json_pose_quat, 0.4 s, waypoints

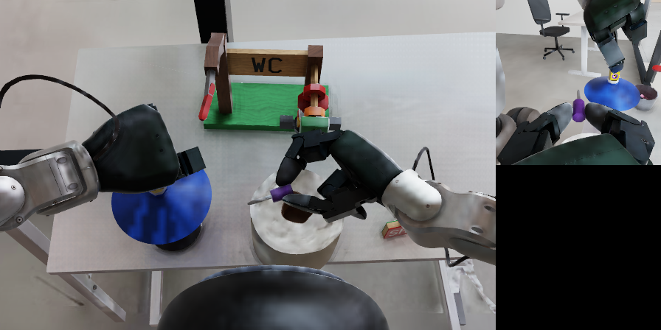R 250 -18 196, -28 91 -31, 96 28 -2, 12, tips -13 77 129, -13 98 127, -50 44 61. L 281 139 186, 16 9 -98, 22 -97 -5, 37, tips 29 63 122, 32 108 128, 53 42 46. Camera -8 5 766, 46 3 -89, 1 -100 -3
{"right": {"position": [0.250, -0.018, 0.196], "rotation": [0.477, -0.490, -0.643, -0.346], "gripper": 0.012, "thumb": [-0.013, 0.077, 0.129], "index": [-0.013, 0.098, 0.127], "middle": [-0.050, 0.044, 0.061]}, "left": {"position": [0.281, 0.139, 0.186], "rotation": [0.035, -0.990, -0.110, -0.086], "gripper": 0.037, "thumb": [0.029, 0.063, 0.122], "index": [0.032, 0.108, 0.128], "middle": [0.053, 0.042, 0.046]}}

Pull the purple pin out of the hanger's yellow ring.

{"right": {"position": [0.345, -0.104, 0.193], "rotation": [0.484, -0.489, -0.630, -0.360], "gripper": 0.000}, "left": {"rotation": [0.034, -0.990, -0.109, -0.086], "gripper": 0.000}}
